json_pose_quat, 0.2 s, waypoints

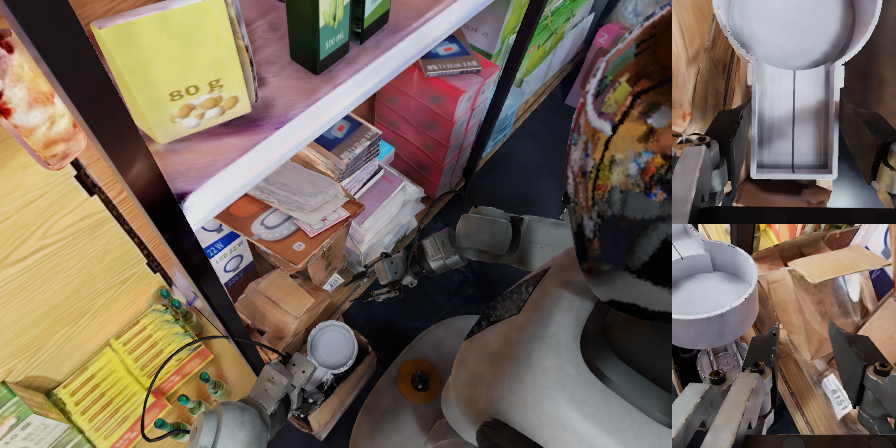R 320 -10 274, 50 63 -59, 85 -47 23, 31. L 275 158 220, 6 -56 -83, -99 -11 0, 53. Camera 107 274 1118, 35 -39 -85, -75 -67 0
{"right": {"position": [0.320, -0.010, 0.274], "rotation": [0.137, -0.739, -0.497, -0.433], "gripper": 0.031}, "left": {"position": [0.275, 0.158, 0.220], "rotation": [0.197, 0.714, -0.636, 0.219], "gripper": 0.053}}

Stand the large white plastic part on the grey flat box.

{"right": {"position": [0.317, 0.019, 0.274], "rotation": [0.156, -0.748, -0.485, -0.426], "gripper": 0.032}, "left": {"gripper": 0.011}}
